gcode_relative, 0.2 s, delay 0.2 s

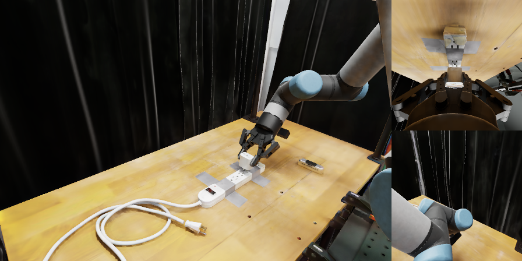R 516 -71 79, -1 71 -70, -100 -1 1, 40. Camera 127 520 518, 66 -60 -45, -67 -75 3

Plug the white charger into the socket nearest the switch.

G91 G1 X0.2 Y-1.5 Z-0.7 A0.0 B0.0 C0.0 S25.2
